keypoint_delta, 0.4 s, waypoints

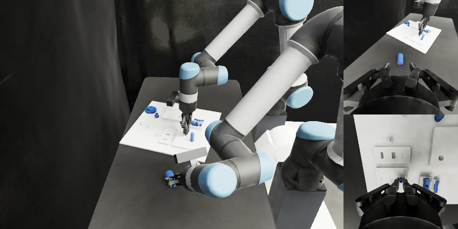R 66 723 992, -1 100 0, 32 0 95, 11. L 31 655 637, -27 67 69, 93 0 36, 59. Camera 771, 0 55 84, 100 0 0

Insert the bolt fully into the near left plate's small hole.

R501503500502500508497500492 L500500500504500502496500499
